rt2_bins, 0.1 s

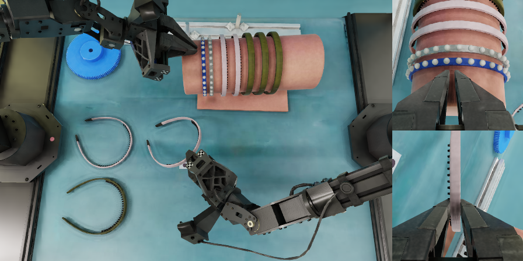R -50 27 90, 62 60 -50, 32 39 86, 8. L 152 25 211, 5 -84 -53, -100 -5 -1, 0. Camera -149 2 690, 26 3 -96, 1 -100 -2

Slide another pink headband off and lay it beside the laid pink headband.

0 129 129 120 128 129 128 255 128 128 128 128 128 127 255
